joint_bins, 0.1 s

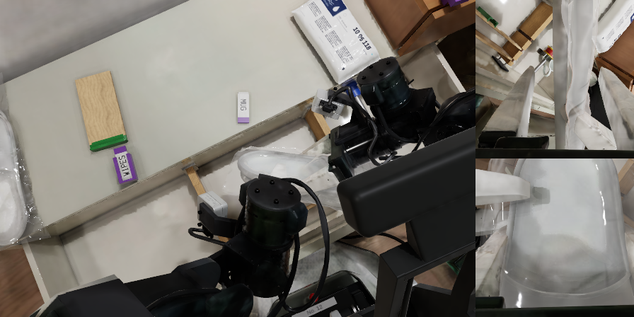R joints 36 101 -50 -25 32 5, 294 -11 160, 1 87 -50, 49 -43 -75, 91. L joints -60 91 -44 -25 33 -88, 287 35 181, 49 -44 -76, 68 -36 64, 57. Camera 251 119 762, 17 -7 -98, -40 -92 0

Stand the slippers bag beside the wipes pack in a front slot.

128 128 128 128 128 128 129 129 129 127 127 127 129 149
